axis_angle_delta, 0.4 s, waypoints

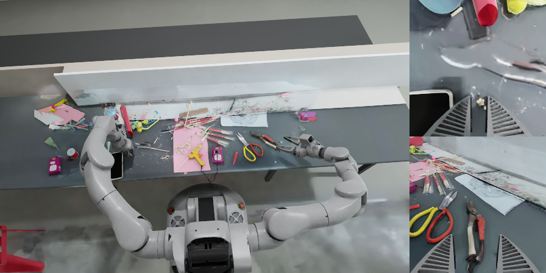R 527 -465 86, 58 55 -60, 69 -72 1, 69. L 564 430 26, 9 1 -100, 4 -100 0, 22. Camera -81 0 1358, 47 -2 -88, -7 -100 -2

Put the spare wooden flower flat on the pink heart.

right position: 0.0 0.0 0.0; rotation: -0.01 -0.92 -0.40 0.1; gripper: 7.0
left position: 0.2 -0.2 -1.0; rotation: -0.50 -0.79 -0.35 0.3; gripper: 2.3
